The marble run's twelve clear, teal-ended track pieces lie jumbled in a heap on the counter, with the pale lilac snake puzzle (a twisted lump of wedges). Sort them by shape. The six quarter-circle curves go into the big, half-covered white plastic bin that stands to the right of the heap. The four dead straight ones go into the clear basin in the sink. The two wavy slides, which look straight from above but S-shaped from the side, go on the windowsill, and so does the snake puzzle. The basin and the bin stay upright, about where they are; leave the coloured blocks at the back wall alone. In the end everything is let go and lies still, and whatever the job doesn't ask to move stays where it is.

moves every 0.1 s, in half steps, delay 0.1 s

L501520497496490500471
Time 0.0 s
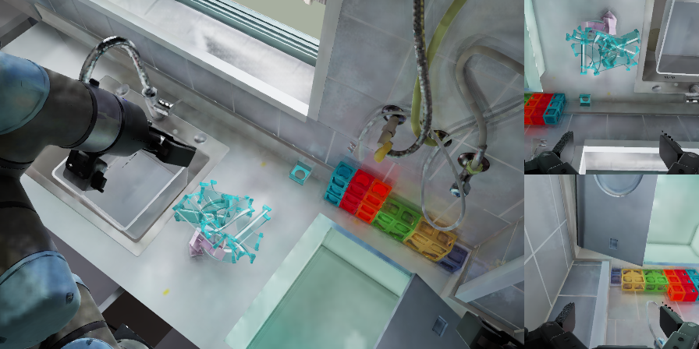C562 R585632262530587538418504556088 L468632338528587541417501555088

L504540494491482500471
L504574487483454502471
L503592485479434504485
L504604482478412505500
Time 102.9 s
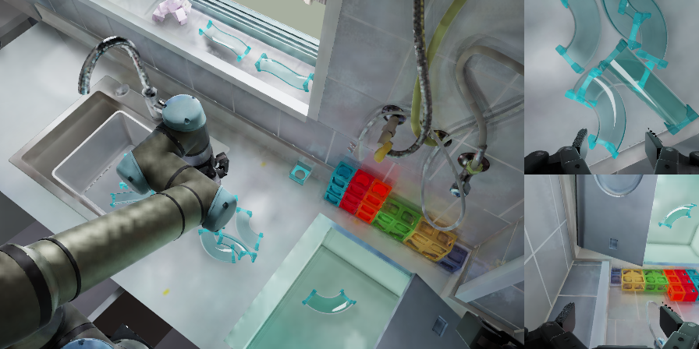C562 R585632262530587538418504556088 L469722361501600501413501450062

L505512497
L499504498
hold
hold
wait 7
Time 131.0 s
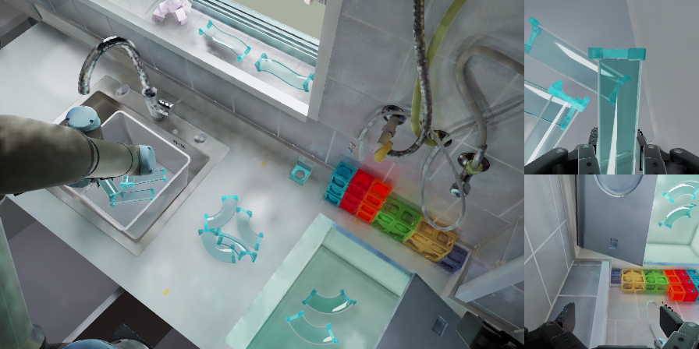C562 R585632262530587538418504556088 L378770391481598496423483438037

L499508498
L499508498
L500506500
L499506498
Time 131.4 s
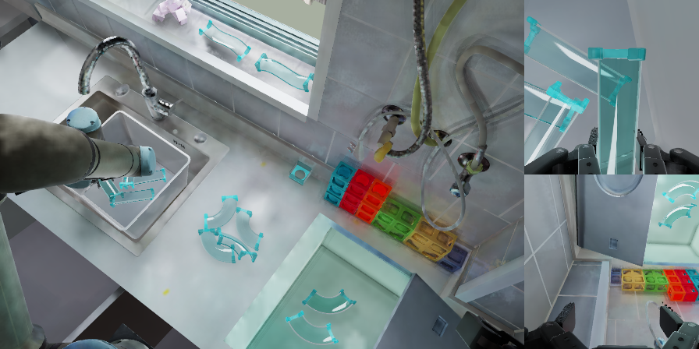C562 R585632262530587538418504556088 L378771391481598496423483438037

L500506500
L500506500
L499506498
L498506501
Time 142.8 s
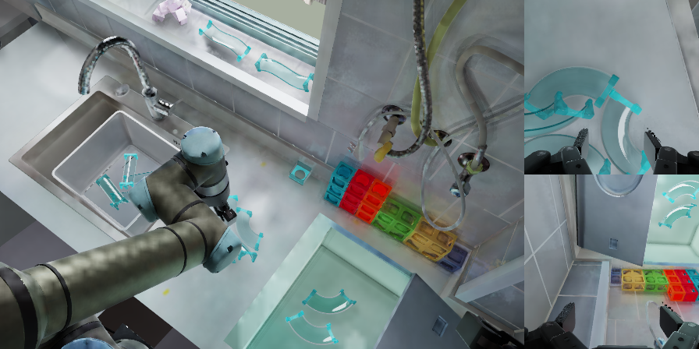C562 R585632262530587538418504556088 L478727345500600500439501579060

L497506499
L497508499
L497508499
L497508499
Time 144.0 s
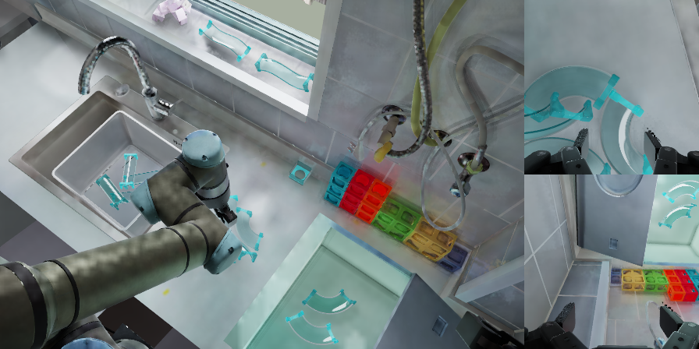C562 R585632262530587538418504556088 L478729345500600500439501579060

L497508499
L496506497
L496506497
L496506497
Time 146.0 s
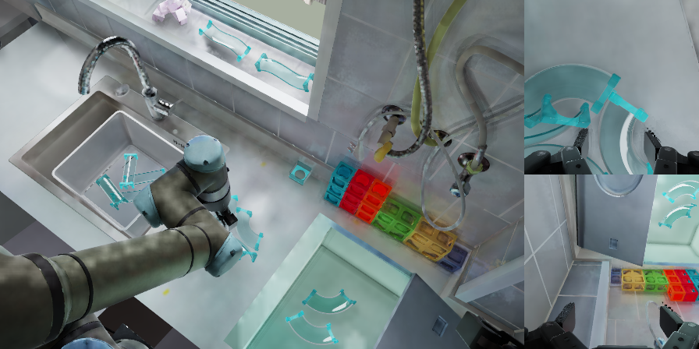C562 R585632262530587538418504556088 L478734345500600500439501579060

L497508499
L496506497
L496508497
L497506499
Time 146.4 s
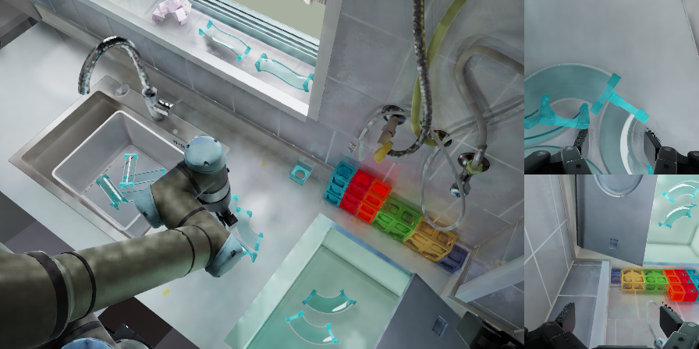C562 R585632262530587538418504556088 L478735345500600500439501579060

L497506499
hold
hold
hold
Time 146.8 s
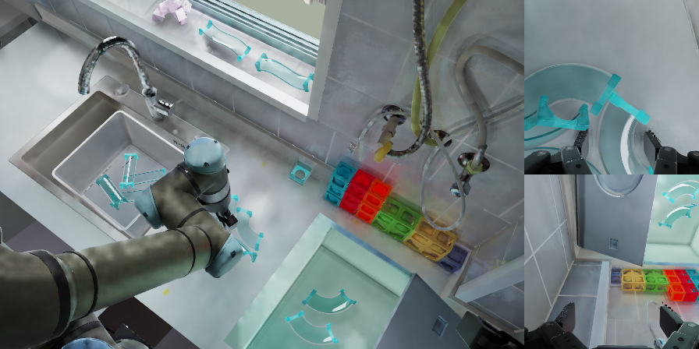C562 R585632262530587538418504556088 L477735345500600499439501579060

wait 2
L500500500500500500460
L500500500500500500460
L500500500500500500460
L500498500500500500460
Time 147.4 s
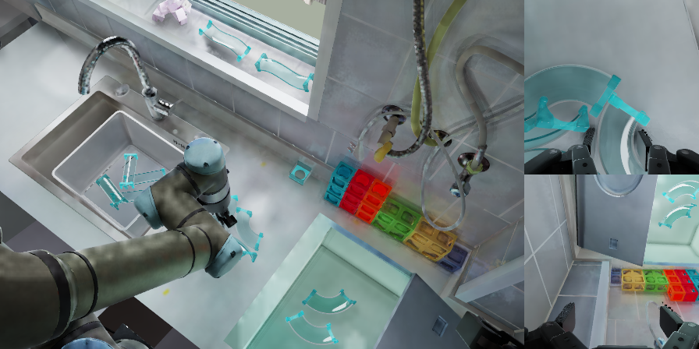C562 R585632262530587538418504556088 L477735345500600499439501579040

L500498500500500500461
L500498500500500500461
L500498500502500499461
hold
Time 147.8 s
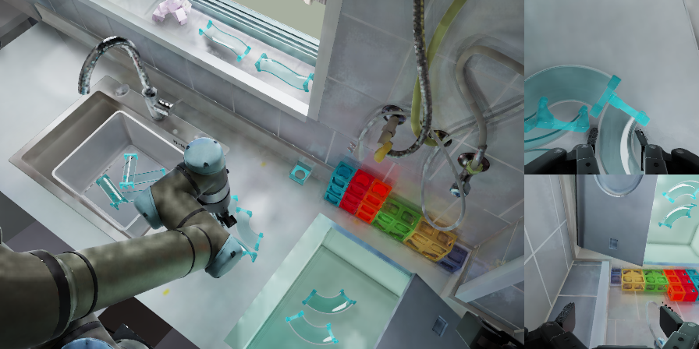C562 R585632262530587538418504556088 L477735345500600499439501579040

L500484500
L500468500
L503438501
L503420501
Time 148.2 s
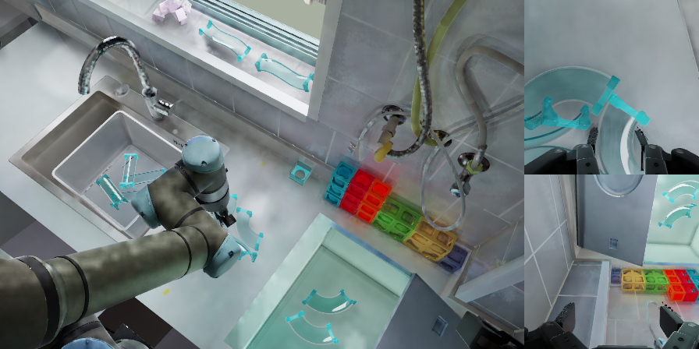C562 R585632262530587538418504556088 L477731344500600500438500579040

L504416503
L501428502
L501458502
L500482500
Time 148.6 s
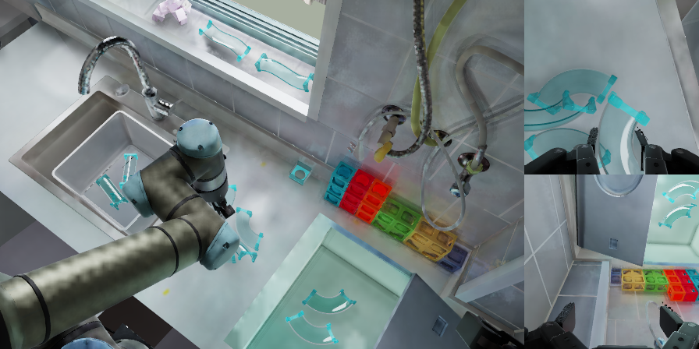C562 R585632262530587538418504556088 L477717345501600500438500579039

hold
hold
L516488492501504502490
L529476483
L560454463500512500490
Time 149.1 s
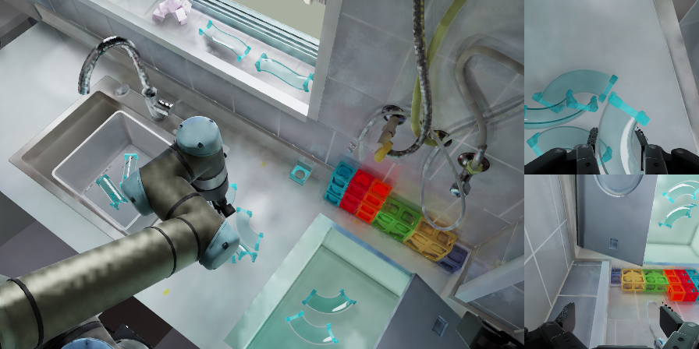C562 R585632262530587538418504556088 L480716343500600500440500580039

L577440452500516500490
L599430438500524500490
L605428433500526500490
L610432426500532500490
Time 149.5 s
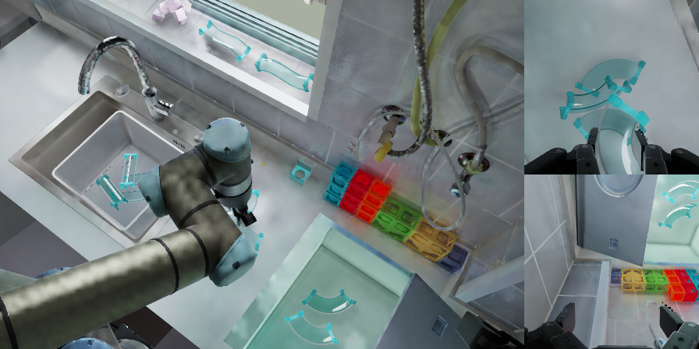C562 R585632262530587538418504556088 L495704333499600500451500587039

L611436423500534500490
L613448418500536500490
L615454417499536498490
L612472411500536500490
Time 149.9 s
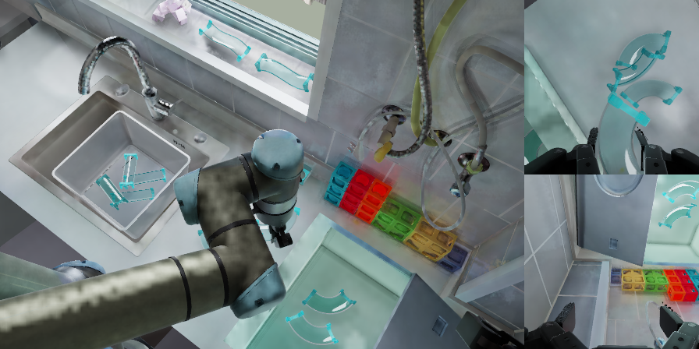C562 R585632262530587538418504556088 L516694318500600500471500596039

L609482411500536500490
L595506418500532500490
L587518429500528500490
L568542443500524500490
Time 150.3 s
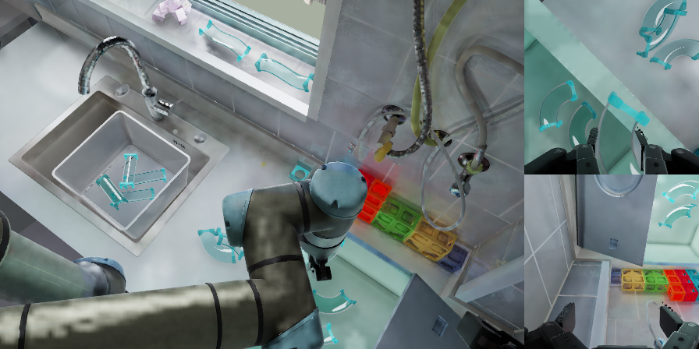C562 R585632262530587538418504556088 L534694303500600500491500600039

L557556453500522500490
L533586472500520500490
L521604480500520500490
L509618491500518500490
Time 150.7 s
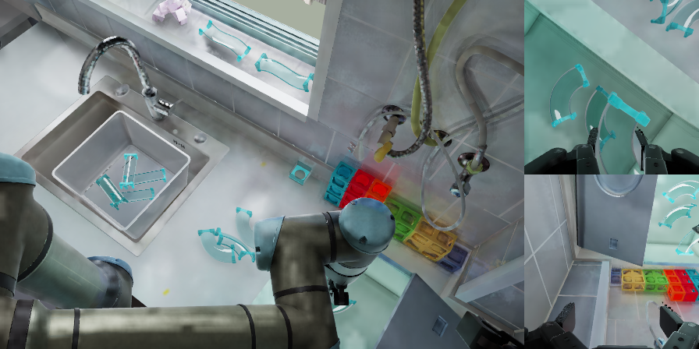C562 R585632262530587538418504556088 L542707297500600500505500600039

L507618492500518500490
L503594496500510500490
L501568497
L500532500
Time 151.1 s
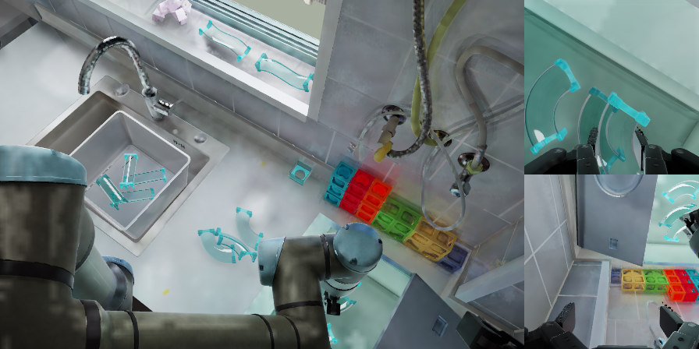C562 R585632262530587538418504556088 L543725296501600500512500599039

L499516498
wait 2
L502502499
L502504499
L500506500
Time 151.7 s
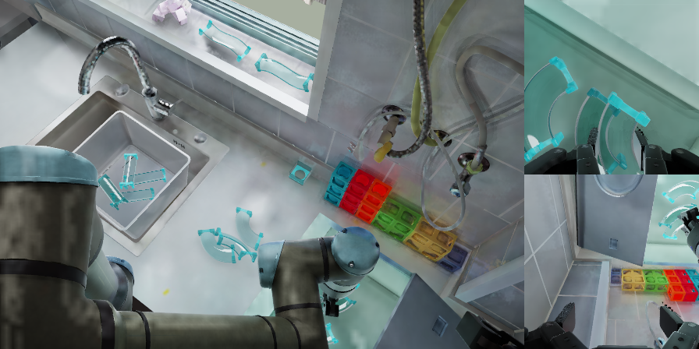C562 R585632262530587538418504556088 L543727296500600500512500599039

L500506500
L500506500
L500506500
L500506500
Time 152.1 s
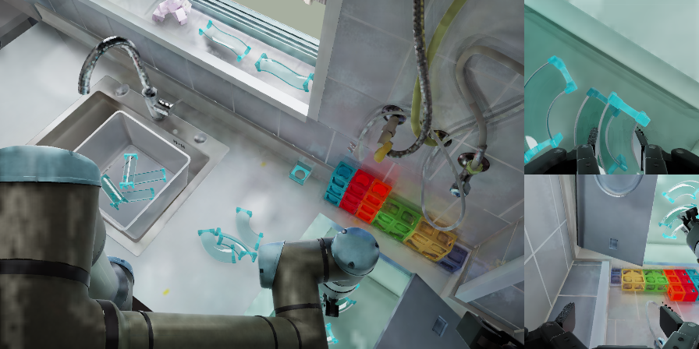C562 R585632262530587538418504556088 L543728296500600500512500599039

L500508500
L500508500
L499508498
L499506498
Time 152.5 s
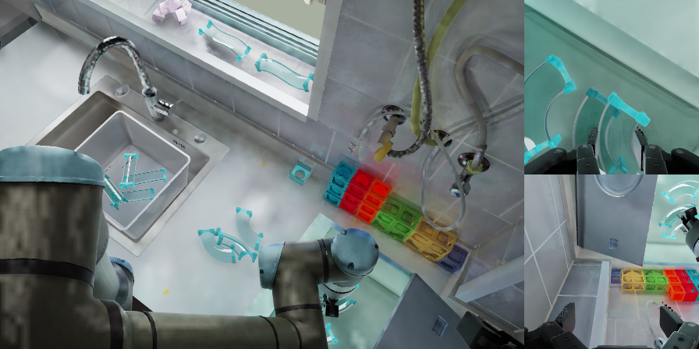C562 R585632262530587538418504556088 L543729296501600500512500599039

L499506498
L500506500
L500506500
L500506500
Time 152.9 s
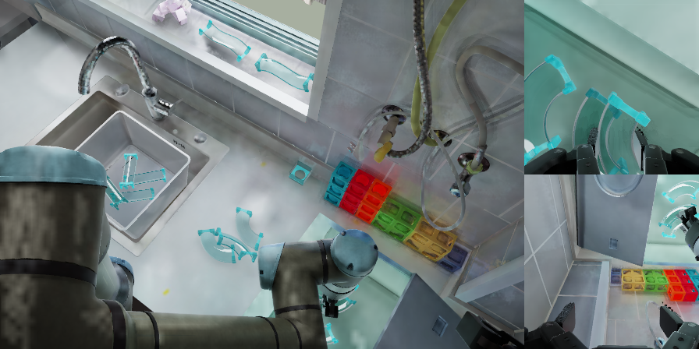C562 R585632262530587538418504556088 L543730296501600500512500599039

L500508500
L498508501
L498508501
L498506501
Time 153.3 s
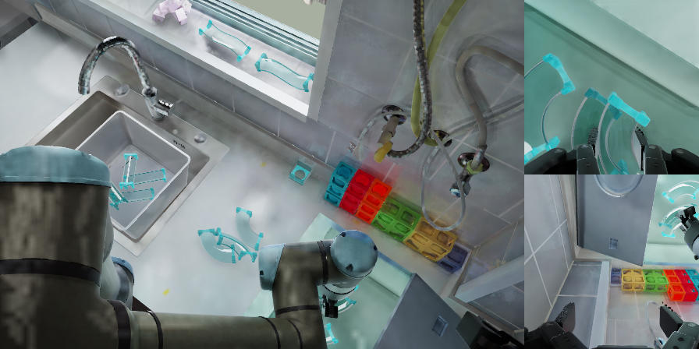C562 R585632262530587538418504556088 L543731296501600500512500599039

L500506500
L500506500
L500506500
L500508500
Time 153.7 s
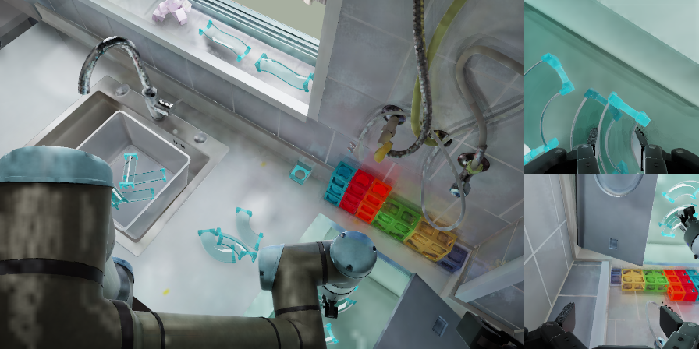C562 R585632262530587538418504556088 L543732296500600500512500599039

L500508500
L498508501
L498506501
L498506501
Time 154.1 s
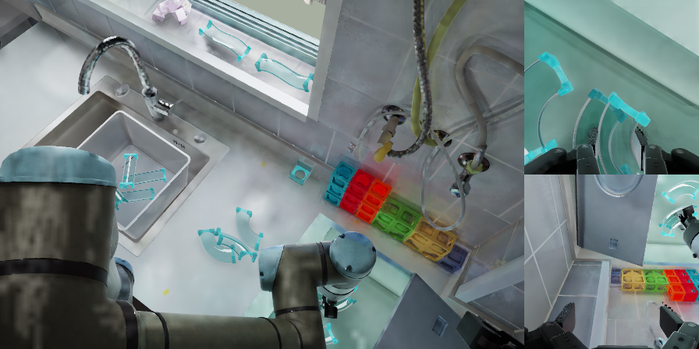C562 R585632262530587538418504556088 L543733296501600500512500599039

L500506500
L500500500
hold
L500498500
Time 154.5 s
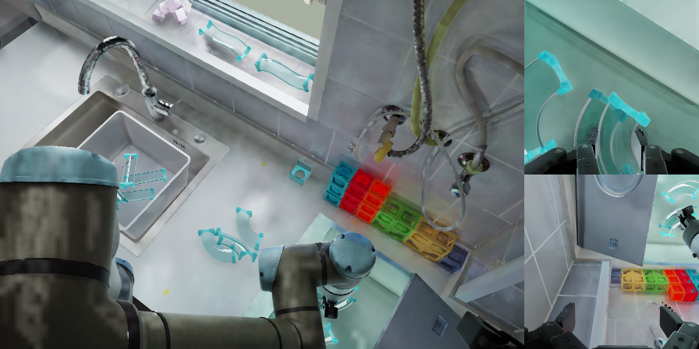C562 R585632262530587538418504556088 L543733296501600500512500599039

L502496499
L502496499
hold
L503496501500500500515
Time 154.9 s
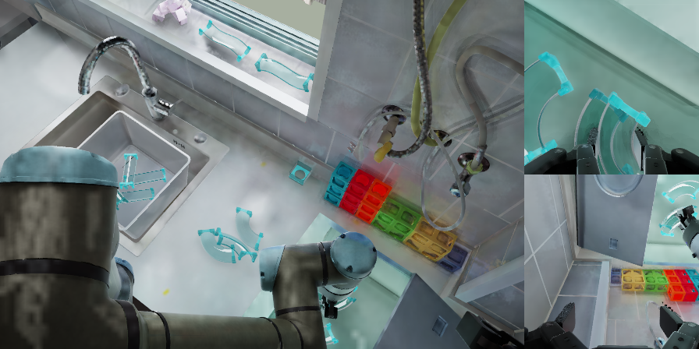C562 R585632262530587538418504556088 L543733296500600500512500599039

L503496501500500500515
L500496500500500500515
L500498500500500500513
hold
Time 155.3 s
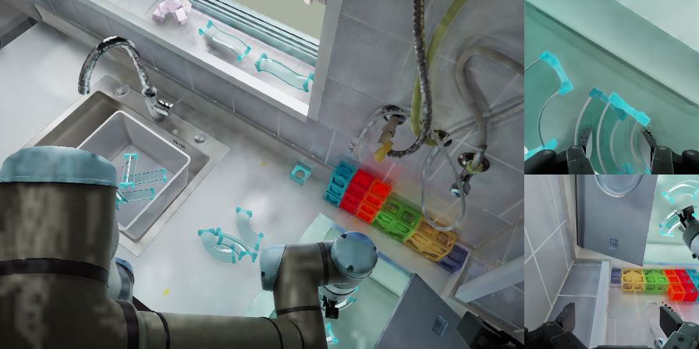C562 R585632262530587538418504556088 L543732296500600500512500599054

hold
hold
L500486500
L500470500
L501438502
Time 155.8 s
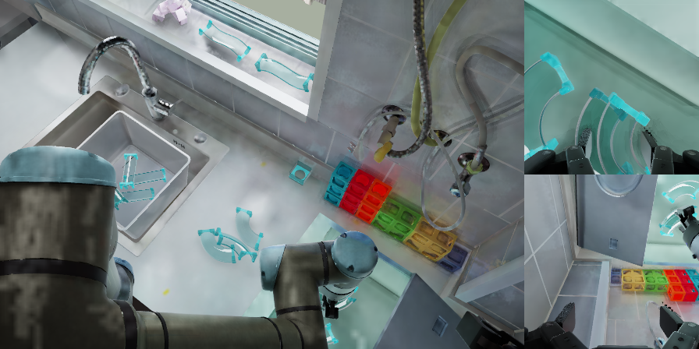C562 R585632262530587538418504556088 L543730296500600500512500599054

L499418503499498498500
L497386511499478498500
L492370515500458500500
L490376521500448500506
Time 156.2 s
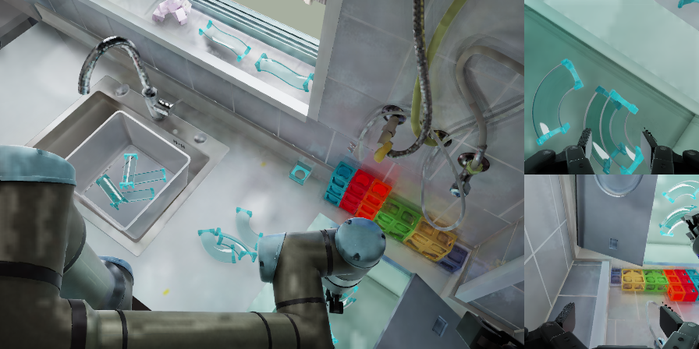C562 R585632262530587538418504556088 L542712297500600499500501600054

L485394523502450499506
L472422537500450500506
L460432545500448500500
L441458561500442500500
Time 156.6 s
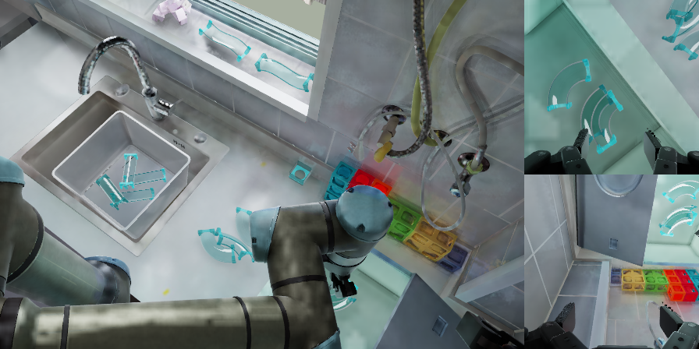C562 R585632262530587538418504556088 L538696303500600500468500595060

L430470569501436497500
L411494586500422500500
L401508593500414500500
L399528592498410501500
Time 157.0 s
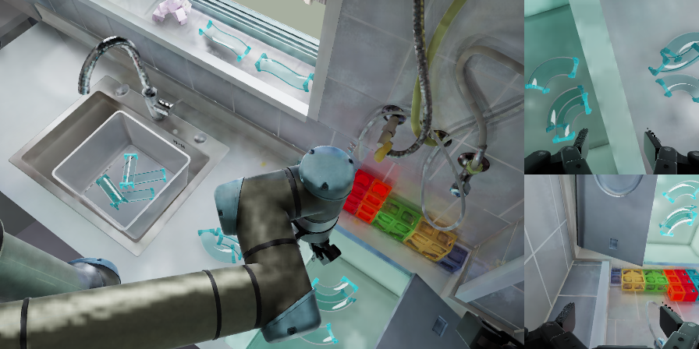C562 R585632262530587538418504556088 L523693317500600500429500570060

L402540586500414500500
L412554574500422500500
L418564564500428500500
L426584553500434500500
